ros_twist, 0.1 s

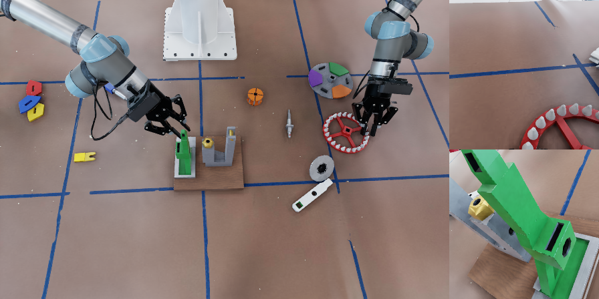R 451 -65 72, 36 61 -71, 44 -78 -45, 30. L 453 522 17, 70 -11 -70, -15 -99 0, 29. Camera 863 -5 804, -43 7 -90, 7 100 4

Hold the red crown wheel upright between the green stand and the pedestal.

right_twist: {linear: {x: 0.000, y: 0.000, z: 0.000}, angular: {x: 0.00, y: 0.00, z: 0.00}}
right_gripper: {position: 0.030}
left_twist: {linear: {x: 0.005, y: -0.002, z: 0.001}, angular: {x: 0.00, y: 0.00, z: 0.00}}
left_gripper: {position: 0.000}
